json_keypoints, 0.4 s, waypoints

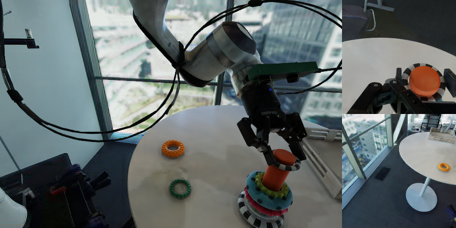R 548 -374 187, -39 -73 -56, -88 47 0, 62. Camera 203 -437 432, 54 70 -47, 79 -61 0
{"arm": {"points": [594.4, -285.7, 254.4, 583.9, -392.8, 187.4, 511.8, -354.4, 187.0]}}

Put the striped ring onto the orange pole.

{"arm": {"points": [594.0, -280.5, 217.0, 574.4, -380.9, 146.4, 518.3, -349.5, 146.7]}}
